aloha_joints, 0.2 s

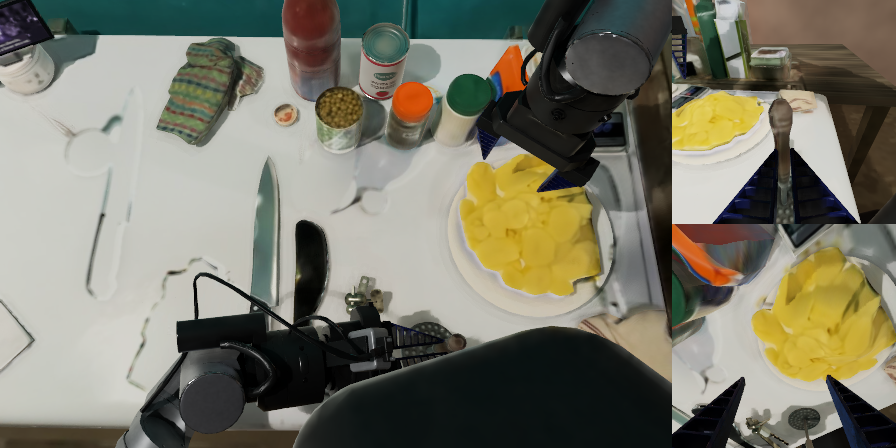R joints -74 -83 60 -105 -99 86 4, 345 -293 142, -1 0 -100, -79 -61 1, 82. L joints -13 36 -42 -124 90 47 154, 154 -117 119, -16 -97 -19, -99 17 0, 14. Camera 153 19 788, 28 -9 -96, -30 -96 0
[-0.235, 0.626, -0.741, -2.158, 1.578, 0.818, 2.694, 0.13, -1.292, -1.449, 1.047, -1.839, -1.725, 1.502, 0.067, 0.79]

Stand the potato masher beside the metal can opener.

[-0.234, 0.625, -0.740, -2.158, 1.577, 0.821, 2.694, 0.00, -1.292, -1.449, 1.047, -1.839, -1.725, 1.502, 0.067, 0.80]
